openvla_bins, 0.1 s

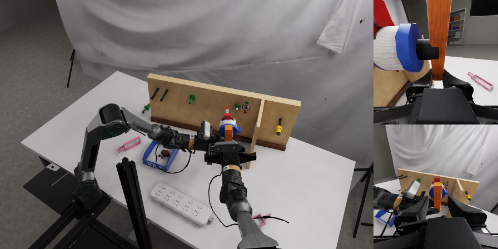R 143 62 975, 7 -61 79, 99 -5 -12, 45. L 154 85 1098, 99 14 9, -5 78 -63, 22. Camera 1018, 0 -71 -70

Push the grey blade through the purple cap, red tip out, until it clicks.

128 128 128 128 128 128 115 128 128 128 128 128 128 0
